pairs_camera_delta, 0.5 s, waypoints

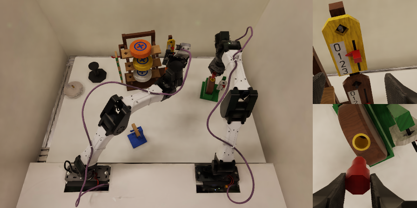R 313 -166 996, 26 13 96, 73 62 -28, 22. L 86 -251 926, 2 -91 41, 99 8 14, 60. Camera 964, 1 -50 -86

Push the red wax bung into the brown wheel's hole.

R: grip=-22 | L: position x=-5 y=-3 z=+7 rotation rx=+0.9 ry=+0.3 rz=-3.6 grip=+1
